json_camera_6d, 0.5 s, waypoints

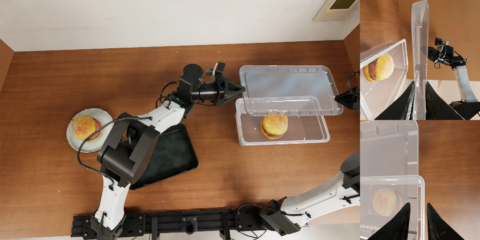R 528 -69 667, -25 -14 96, 96 6 26, 23. L 201 -97 673, 100 -4 7, 5 -36 -93, 15. Camera 789, -1 -37 -93
{"right": {"position": [0.528, -0.069, 0.667], "rotation": [0.098, -0.987, -0.123, 0.964, 0.064, 0.257], "gripper": 0.023}, "left": {"position": [0.201, -0.097, 0.673], "rotation": [-0.060, -0.933, 0.356, 0.052, -0.359, -0.932], "gripper": 0.015}}

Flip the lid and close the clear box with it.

{"right": {"position": [0.535, -0.064, 0.637], "rotation": [0.091, -0.988, -0.123, 0.966, 0.057, 0.252], "gripper": 0.024}, "left": {"position": [0.200, -0.098, 0.671], "rotation": [-0.057, -0.936, 0.348, 0.045, -0.350, -0.936], "gripper": 0.000}}
